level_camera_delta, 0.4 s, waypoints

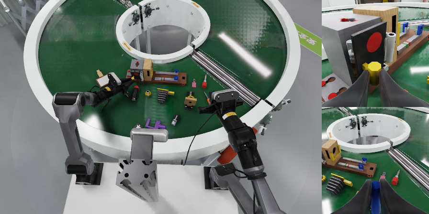R 204 629 391, -19 36 91, 98 -4 21, 11. L -155 854 618, 75 16 64, 63 8 -77, 14. Camera 921, 1 88 47, 100 -1 0

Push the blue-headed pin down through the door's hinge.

R500500500499501501489 L496516500498499501486
